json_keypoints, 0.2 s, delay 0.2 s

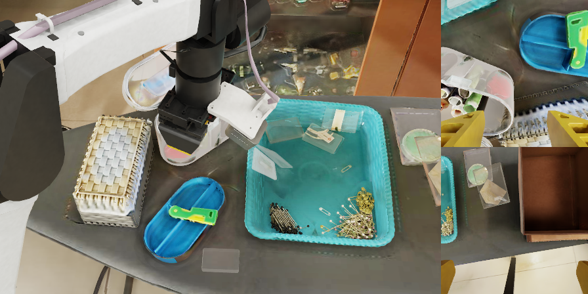R 275 -352 304, 48 1 -88, -1 -100 -1, 94. L 349 126 122, 4 8 -100, -97 23 -2, 47. Camera -124 -1 709, 60 12 -79, 18 -98 0
{"right": {"points": [217.6, -352.4, 410.1, 275.0, -294.8, 305.1, 274.1, -408.7, 303.9]}, "left": {"points": [343.3, 115.4, 241.5, 316.1, 133.3, 121.3, 381.1, 117.8, 122.9]}}

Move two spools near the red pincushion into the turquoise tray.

{"right": {"points": [217.6, -352.4, 410.2, 275.2, -294.8, 305.3, 274.2, -408.8, 304.0]}, "left": {"points": [403.2, 131.2, 230.8, 398.0, 179.1, 115.9, 454.9, 142.8, 118.0]}}
